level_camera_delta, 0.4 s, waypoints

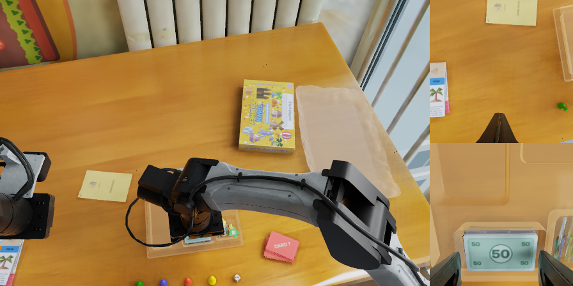R -40 796 314, -3 100 10, 99 1 14, 59. L -294 614 264, 1 93 36, 100 0 -3, 0. Camera 835, 0 83 56, 100 0 0

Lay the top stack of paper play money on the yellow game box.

R501510499500500499501 L500500500500500500500
